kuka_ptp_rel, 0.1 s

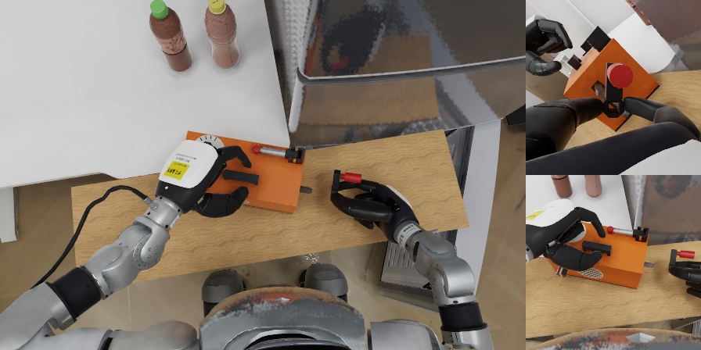R joints 28 -45 -8 -24 50 47 7, 249 -135 77, 42 90 -9, 61 -35 -71, 22, tips -19 102 187, -18 138 194, -18 100 111, -38 101 108, -57 106 101. L joints -20 87 -59 -36 -12 5 23, 271 48 156, 1 -78 -63, 96 -16 21, 34, tips 10 97 191, 12 147 197, 12 102 112, 31 108 109, 50 113 101. Camera 117 22 891, 21 -1 -98, -5 -100 0

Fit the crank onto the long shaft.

R: PTP_REL {A1 0.13, A2 0.70, A3 0.42, A4 0.13, A5 -0.10, A6 -0.45, A7 0.08}
R: GRIP(0.0)
L: GRIP(39.7)
